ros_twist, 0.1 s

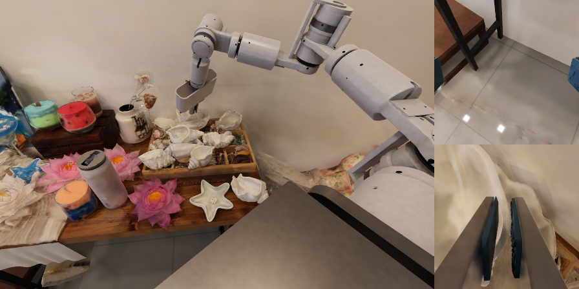R 628 -365 99, 47 -12 -88, 13 -97 20, 8. L 515 405 -263, 74 0 -67, -1 -100 0, 94. Base. Head -38 42. Camera 44 -35 510, 59 -46 -67, -61 -79 0

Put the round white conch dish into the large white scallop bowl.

right_twist: {linear: {x: 0.000, y: 0.000, z: 0.000}, angular: {x: 0.00, y: 0.00, z: 0.00}}
right_gripper: {position: 0.000}
left_twist: {linear: {x: 0.000, y: 0.000, z: 0.000}, angular: {x: 0.00, y: 0.00, z: 0.00}}
left_gripper: {position: 0.094}
cmd_vel: {linear: {x: 0.000, y: 0.000}, angular: {z: 0.00}}
head: {pan: 0.00, tilt: 0.00}
